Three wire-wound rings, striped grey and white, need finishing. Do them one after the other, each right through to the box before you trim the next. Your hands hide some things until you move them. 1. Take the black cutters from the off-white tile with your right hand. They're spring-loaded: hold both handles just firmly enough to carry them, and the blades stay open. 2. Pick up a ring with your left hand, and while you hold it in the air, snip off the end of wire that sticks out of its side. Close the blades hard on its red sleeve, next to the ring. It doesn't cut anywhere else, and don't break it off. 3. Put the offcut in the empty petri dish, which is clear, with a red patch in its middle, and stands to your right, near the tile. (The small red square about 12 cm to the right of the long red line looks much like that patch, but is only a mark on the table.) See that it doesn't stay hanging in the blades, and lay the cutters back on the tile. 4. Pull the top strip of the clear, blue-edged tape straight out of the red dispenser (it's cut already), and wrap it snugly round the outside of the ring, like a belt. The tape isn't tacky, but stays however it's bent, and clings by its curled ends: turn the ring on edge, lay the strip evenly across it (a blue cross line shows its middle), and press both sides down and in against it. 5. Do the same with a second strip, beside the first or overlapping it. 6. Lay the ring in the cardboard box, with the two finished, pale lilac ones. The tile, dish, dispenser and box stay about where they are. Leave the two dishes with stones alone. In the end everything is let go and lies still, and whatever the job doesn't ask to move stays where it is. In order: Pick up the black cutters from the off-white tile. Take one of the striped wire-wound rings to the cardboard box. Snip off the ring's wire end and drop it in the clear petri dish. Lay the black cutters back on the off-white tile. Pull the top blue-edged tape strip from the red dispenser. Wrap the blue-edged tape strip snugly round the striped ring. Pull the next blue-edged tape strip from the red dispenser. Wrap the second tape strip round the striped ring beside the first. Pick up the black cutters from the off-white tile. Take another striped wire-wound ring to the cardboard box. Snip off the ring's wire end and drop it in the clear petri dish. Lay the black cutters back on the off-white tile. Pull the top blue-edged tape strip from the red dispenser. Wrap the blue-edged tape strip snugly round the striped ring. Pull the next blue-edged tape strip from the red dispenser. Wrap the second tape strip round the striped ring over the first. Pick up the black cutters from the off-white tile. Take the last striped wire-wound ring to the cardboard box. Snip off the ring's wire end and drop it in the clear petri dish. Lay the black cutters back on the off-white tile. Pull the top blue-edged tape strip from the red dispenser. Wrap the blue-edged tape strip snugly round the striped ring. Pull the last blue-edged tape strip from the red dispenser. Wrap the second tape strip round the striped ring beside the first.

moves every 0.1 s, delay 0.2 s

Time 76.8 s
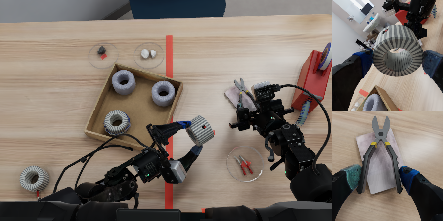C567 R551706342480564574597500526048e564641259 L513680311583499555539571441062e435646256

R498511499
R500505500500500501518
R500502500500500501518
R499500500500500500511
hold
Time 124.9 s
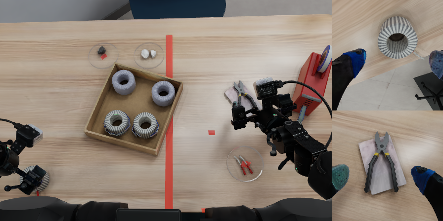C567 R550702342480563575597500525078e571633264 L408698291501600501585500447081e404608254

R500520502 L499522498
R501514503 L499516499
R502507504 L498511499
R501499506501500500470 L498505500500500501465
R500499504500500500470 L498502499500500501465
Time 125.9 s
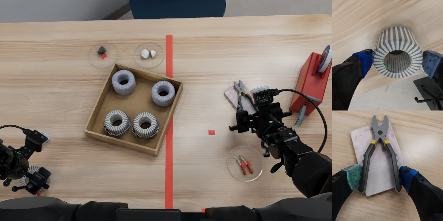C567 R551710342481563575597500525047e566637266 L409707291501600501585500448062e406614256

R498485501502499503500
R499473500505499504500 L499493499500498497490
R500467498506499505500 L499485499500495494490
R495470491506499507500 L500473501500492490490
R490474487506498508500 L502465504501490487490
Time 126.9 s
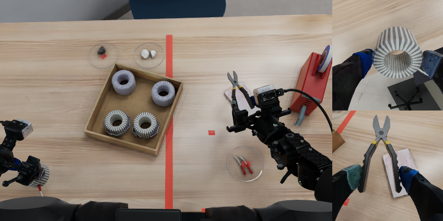C567 R541692337466547581594512532047e576631257 L415693293525597503591478466062e403606252

R488495486505499506500 L533484521502493490490
R489495487505499505500 L533485521502493490490
R488495487505499506500 L536487518502493489490
R487495487505499506500e497505488 L535489514501493489490
R486496486504499506500e497506488 L536487516501493489490
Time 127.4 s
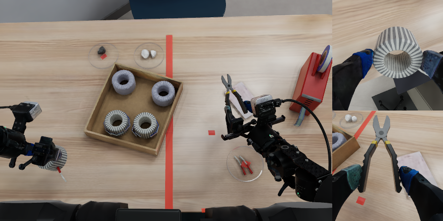C567 R537689333461536585592517535047e575632254 L428686301536593509591466477062e404611251

R486494486505499506500 L535486518501493489490
R488494486505499506500 L535485519502494489490
R487494486505499506500 L534485519502494489490
R486495486505499506500 L535483521502493489490e516526504
R486495486505498506500 L535483521502493489490e518527505
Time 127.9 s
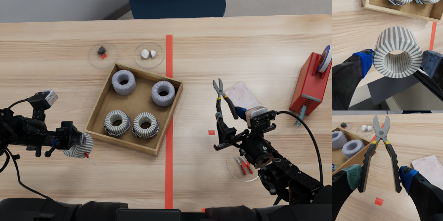C567 R530686328457525587590522539047e574634251 L444682308549586514587452489062e410624250

R487495486504498506500 L534483521503493489490
R488495486504499506500 L533483520503493489490
R487496485504499506500 L533483520503494490490
R486496485505499506500 L534482520503494490490e526525509
R487496485505499506500 L535482520502494489490e531527510
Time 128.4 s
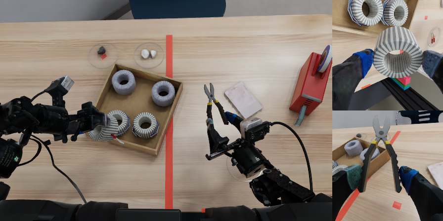C567 R523682323452513587586528544047e572637249 L460676316560577522579438500062e418634253

R488496486504499506500 L535481520502493488490
R488496486504499506500 L532482521503493490490
R488496486505499506500 L532482520503493490490
R488496485504499505500 L533483519502494490490e532516510
R489496487504499505500 L532484518502494490490e535516510
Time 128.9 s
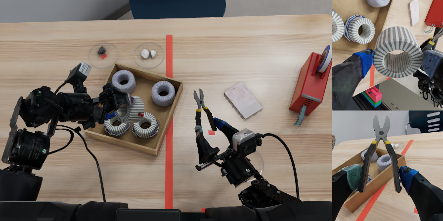C567 R515679318449499586581532549047e568639247 L476670325569566531566426509062e429643256

R490495490504499505500 L529483517502494490490
R492496491503499505500 L522486514502495493490
R494497492502499504500 L518488513502496494490
R497499494 L513491508502498496490e518505504
R497496497502500503500 L510493507502499497490e517504503
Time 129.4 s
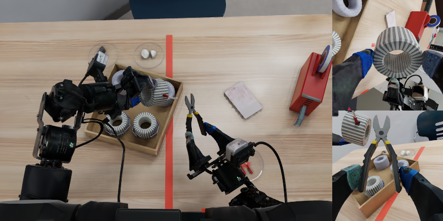C567 R510676314447490584577535553047e565641247 L488665331573556539555418514062e441648259

R496493499503500504500 L509492506501499496490
R495493500503500503500 L509493506501499496490
R497493502503500503500 L507493506502499497490
R499494502503500502500 L506494505502499498490
R499493504503500502500 L503495504
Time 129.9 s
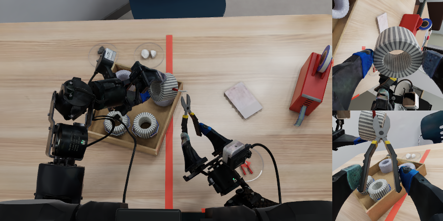C567 R508675314447485583575537555047e564642247 L493664333575553540551416515062e446649260

R500491506503500502500 L502495503
R500490508503500502500 L501495503
R501493506503501501500e498501499 L501495503
R502495504e498501498 L501496502
R502497502 L501496502
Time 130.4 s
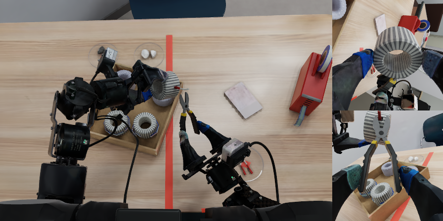C567 R507673315446482582574537556047e563643247 L493663333574552541551415516062e447649261

R502499500 L500497502
R502500499 L500498501
R503500499
hold
hold
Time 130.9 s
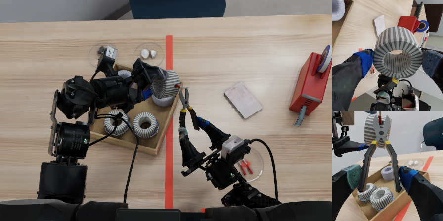C567 R507672316447480582574536556047e563643247 L493663334575552542551415515062e447649261

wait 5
R495500504
R491500506
R491499507
R492495510
R493491515
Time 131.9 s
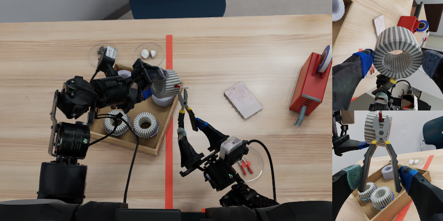C567 R505673316447481583574538556047e562644247 L493662334575552542551415515062e447649261

R494488515
R496488512
R497492508502500501490
R499494507
R499495506501500500460
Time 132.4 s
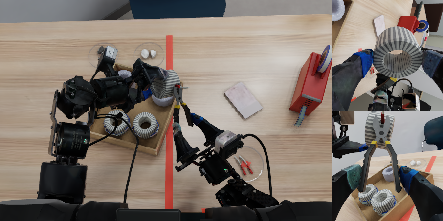C567 R503671319447482583574537556044e561644248 L493662334575552542551415515062e447649261

R499495506501500500460
R499495505502500500473
R498495505502499500475
R499497504501499500475
R499497503501500500475
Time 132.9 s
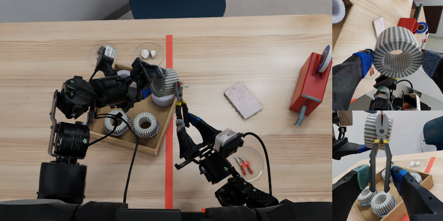C567 R503671319447482583574537556027e561644249 L493662335574552543551415515062e447649261

R500498502 L502501498
R500498502 L502500498
R499498501 L502500498
L501501498
L502501498
L501501498
L501501498
L501501498
R501499499 L501501498
R503498497 L501501498
R504497496 L501501498
R506497494
R505498494
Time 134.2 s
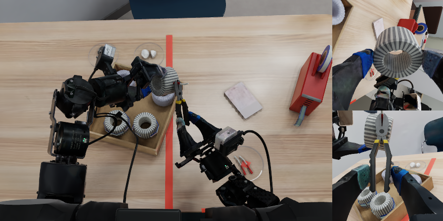C567 R504670320446482582574536557027e562644249 L493662335574551543550415514062e447649261

R504500495
R502500496 L498502501
R502500496 L498502501
R502500496 L498501502
R502500496 L498501501
R502500498 L498501501
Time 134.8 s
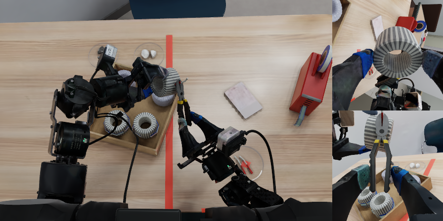C567 R505669319446482582574536557027e563643249 L493661334575551542550414514062e447649261

R502500498 L498501502
R500502498
R499506497 L500495503
R499506497 L499495503
R499505498 L499497502
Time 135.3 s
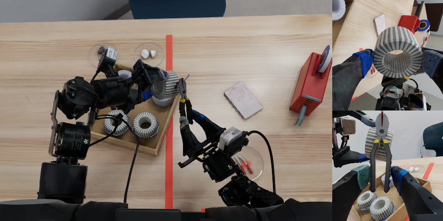C567 R505667320448479582574536556027e563643248 L493663334575552541551415515062e447649261

R499503498 L500497502
R500502499 L500497501
L500498501
hold
hold
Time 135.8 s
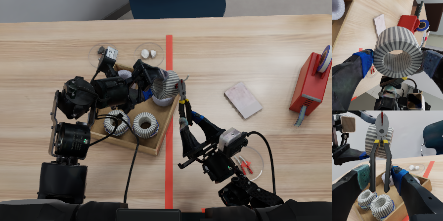C567 R505668319447480583574536556027e564643248 L493663334575552541551415515062e447649261

hold
R501499499
R502498498
R506496496
R508493495
R515499492494500495490
R520505490488499490490
R524507488486499488490
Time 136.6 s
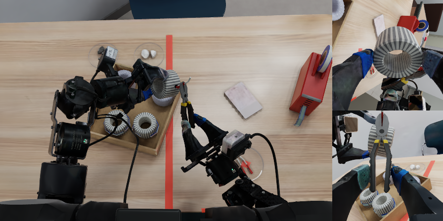C567 R507667316445484582574536556027e568639246 L493663334575552541551415515062e447649261

R522506488487499488490
R521506489487499488490 L501501499503501501490
R521506489486499488490 L503502497507502503490
R521506489486499488490 L505505494512504506490
R521506488487499488490 L507508490515505508490
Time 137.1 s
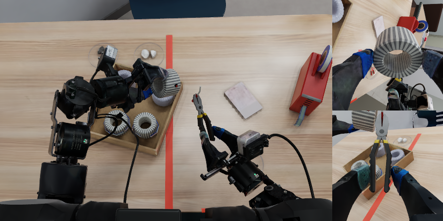C567 R519673310444518581581533549027e580627243 L493662334574550544552415510062e447650260

R521506489487499488490 L508508489517505508490
R521506489486499488490 L507509489517505508490
R521506489486499488490 L506509489516506509490
R522506489487499488490 L507509489516506509490
R521506489487499488490 L507508489517506509490
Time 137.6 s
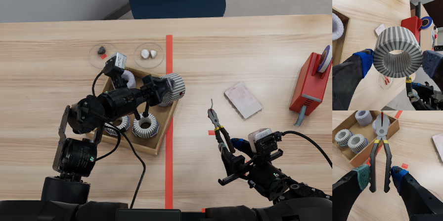C567 R529678304450550571586526543027e587614244 L496665331572546552562424481062e446650253

R521507489487499487490 L508508488516506508490
R521506490487498487490 L507508489516505508490
R522505492487498488490 L507508489517505508490
R522504495488499488490 L508508488517506508490
R521504497489499487490 L508509488516506508490
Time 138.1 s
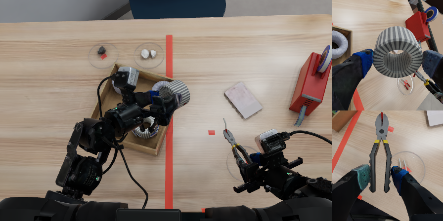C567 R540684295462577551590518540027e589605246 L499667328570538560569444455062e444650246

R519506497489499488490 L508509488516506509490
R519508498489499488490 L507510488516506509490
R519513499489499487490 L508510488516506508490
R518516500489499487490 L507511489515505508490
R514516501491500490490 L507511488515505508490
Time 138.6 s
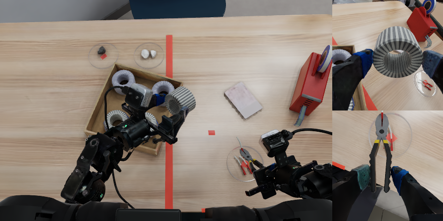C567 R550690288480594528592508539027e589604247 L502669324571527564570472434062e442649242

R513514503492500491490 L507510488516506508490
R509509504495500493490 L508510488516506509490
R505505505498500496490e496513498 L507510489515505509490
R502501506500500498520e498508497 L507509489516505508490
R501500503501501500520 L506510489516505508490
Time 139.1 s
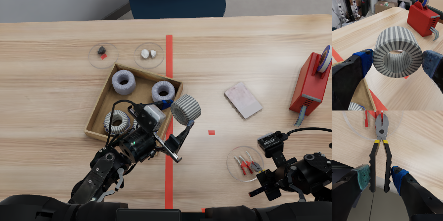C567 R556697287494599513592500540027e588611247 L506672320574518565566503425062e441649242

R499500500500501500516 L507510489516506509490
R500499500 L507509491516506509490
R502492497501500501500 L507508491517505509490
R506486493503501501500 L506508491517505509490
R503492509508502502500 L506508491515505507490
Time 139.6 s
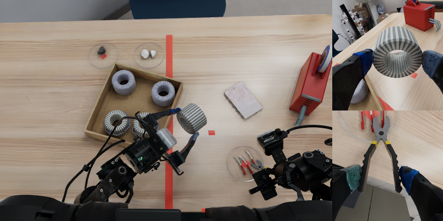C567 R556697287494599514592500540048e588612247 L509675316577509563557534425062e440648243

R496501527511502504500 L505507493513504507490
R493504533512502505500 L505506494511503506490
R495504536512503504500 L505504493511504505490
R494503543514503504500 L505505493512504506490
R493502542514503505500 L506505493511504506490
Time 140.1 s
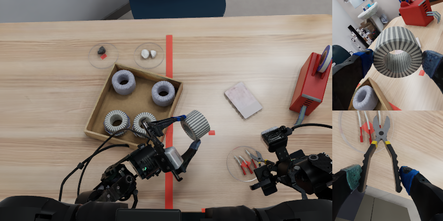C567 R556697294490596527593499537048e587613246 L511678313581503559547557432062e440649245

R494502542514503505500 L506504495509503504490
R495503544515503504500 L505503496507503503490
R495502542514503504500 L504502496506502503490
R495501542514503505500 L503501497504501502490
R495501544515503505500 L503501497
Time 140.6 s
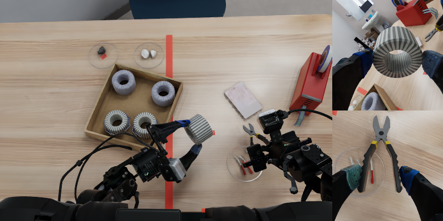C567 R553700312484587547594499533048e582623248 L512679311583500556540570440062e440649246

R495501542514503504500 L502501498
R496502539512503504500 L502500498
R497502537511503504500 L502500498
R498501533510503503500e482517510 L502500498
R498500528509502502500e484514509
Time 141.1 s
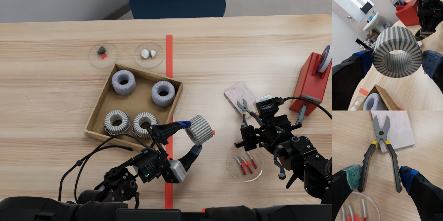C567 R551703328481574564596500529048e576632252 L512680311583500555539570441062e440649247

R499498523507502502500
R501498519505502502500
R501497518505501501500
R500497516505501501500
R499497516505501501500
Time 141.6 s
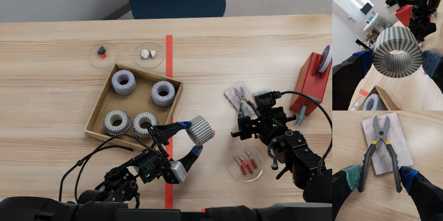C567 R550706336480568570596500527048e570637256 L513680311583500555539571441062e441649247

R499497515504501501500
R499497515504500501500
R499496514504500501500
R499496511
R499495509
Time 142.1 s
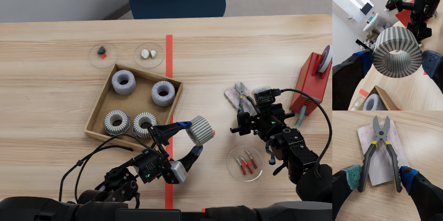C567 R550707339480565573597500526048e567639258 L513680311583500555539571441062e441649247

R499494508
R499493508
R499493508
R499493508
R499495506
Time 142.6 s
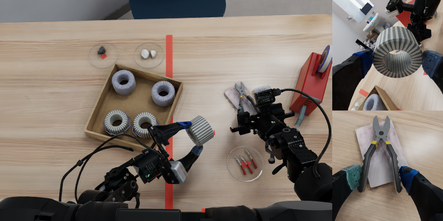C567 R550707340480565573597500526048e567639259 L513680311583500555539571441062e441649247

R499497503
R499498502
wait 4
R500507500
R499513501
R499514500
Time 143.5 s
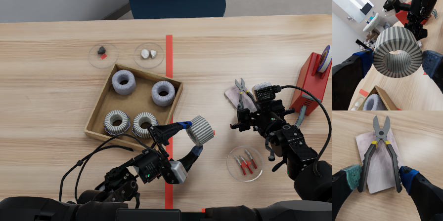C567 R550706342480563575597500526048e566639260 L513680311583500555539571441062e441649247

R500510500
R501505500500500500519
R500502500500500500519
R500500499500500500511
R500499499
